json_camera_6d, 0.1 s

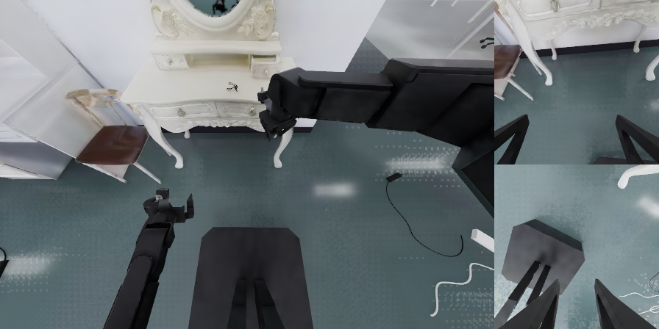R 92 -98 465, 0 49 87, 88 -42 24, 40. L -262 120 513, -12 -48 87, 99 5 16, 99. Base. Camera 466, 0 -49 -87
{"right": {"position": [0.092, -0.098, 0.465], "rotation": [-0.480, -0.763, 0.433, 0.877, -0.416, 0.239], "gripper": 0.040}, "left": {"position": [-0.262, 0.120, 0.513], "rotation": [0.119, -0.877, -0.465, 0.986, 0.048, 0.162], "gripper": 0.099}, "base": [0.000, 0.000, 0.000]}

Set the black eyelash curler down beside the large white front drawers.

{"right": {"position": [0.092, -0.098, 0.465], "rotation": [-0.480, -0.763, 0.433, 0.877, -0.415, 0.240], "gripper": 0.040}, "left": {"position": [-0.262, 0.120, 0.513], "rotation": [0.120, -0.877, -0.465, 0.986, 0.049, 0.162], "gripper": 0.099}, "base": [0.009, 0.003, 0.000]}
